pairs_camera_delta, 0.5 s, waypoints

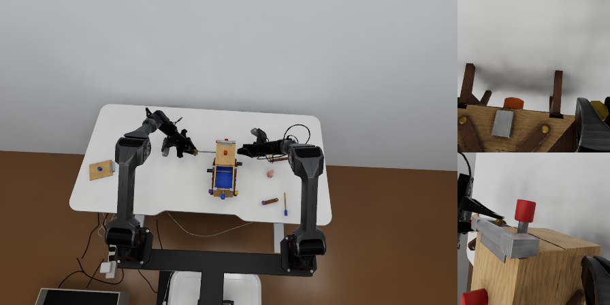R 52 -6 1233, -81 5 59, 58 26 78, 0. L -168 -9 1247, 59 47 66, 5 -83 55, 16. Camera 1200, 2 -46 -89

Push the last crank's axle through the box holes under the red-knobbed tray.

R: position x=-3 y=-4 z=-4 rotation rx=+0.4 ry=-1.2 rz=+0.1 | L: position x=+0 y=+0 z=+0 rotation rx=+0.2 ry=+0.1 rz=+0.1 grip=-16
